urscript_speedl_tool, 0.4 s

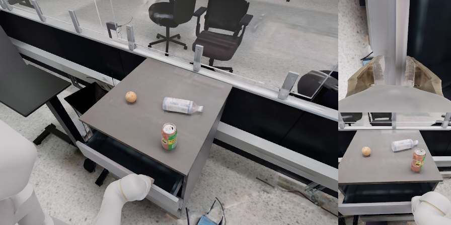R -93 879 322, 22 89 40, 43 -45 78, 31. Camera 735, 0 75 66, 100 0 0

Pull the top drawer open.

speedl(in_tool([0.000, -0.123, -0.067, 0.21, 0.01, 0.00]), a=5)
rq_move(237)
